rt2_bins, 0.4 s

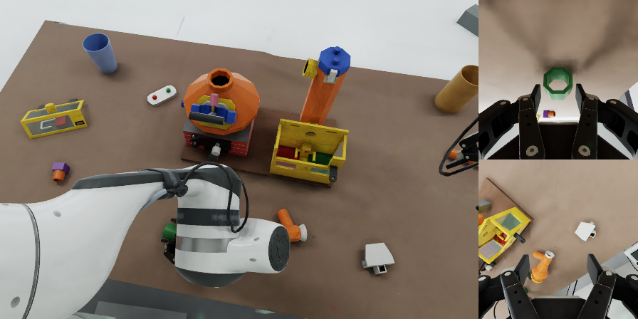R 399 -329 300, 7 24 -97, -74 -64 -22, 75. L 290 192 32, 13 69 -71, -98 18 0, 50. Camera 140 4 763, 45 8 -89, 19 -98 1

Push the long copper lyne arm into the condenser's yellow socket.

0 148 103 122 130 133 111 36 126 112 147 120 123 133 109
